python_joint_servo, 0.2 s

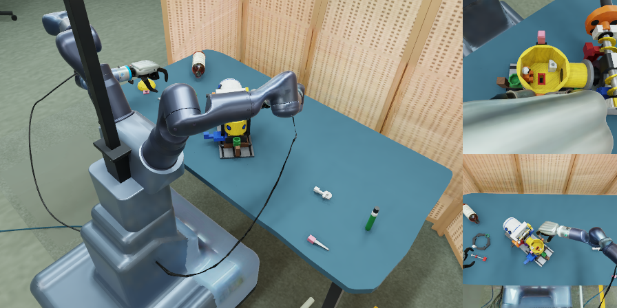R joints 65 -81 24 -55 15 -32 -90, 445 -28 140, -50 37 -78, 62 78 -2, 12, tips -9 95 112, -27 107 145, -30 77 98, -43 78 81, -58 81 72. L joints -16 -72 6 -94 74 82 8, 339 373 127, 37 -44 -82, 93 13 35, 57, tips -2 84 128, 14 128 150, 17 78 90, 32 83 76, 51 85 69. Camera -399 -758 994, 52 50 -69, 70 -71 1
right.servo_j([1.134, -1.414, 0.428, -0.959, 0.258, -0.564, -1.566])
right.gripper.move(0.012)
right.move_thumb(-0.009, 0.095, 0.112)
right.move_index(-0.027, 0.107, 0.145)
right.move_middle(-0.030, 0.077, 0.098)
right.move_ring(-0.043, 0.078, 0.081)
right.move_little(-0.058, 0.081, 0.072)
left.servo_j([-0.288, -1.252, 0.105, -1.638, 1.294, 1.428, 0.143])
left.gripper.move(0.057)
left.move_thumb(-0.002, 0.084, 0.128)
left.move_index(0.014, 0.128, 0.150)
left.move_middle(0.017, 0.078, 0.090)
left.move_ring(0.032, 0.083, 0.076)
left.move_little(0.051, 0.085, 0.069)

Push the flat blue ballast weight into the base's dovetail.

right.servo_j([1.133, -1.419, 0.426, -0.958, 0.255, -0.562, -1.572])
right.gripper.move(0.000)
right.move_index(-0.027, 0.106, 0.144)
left.gripper.move(0.060)
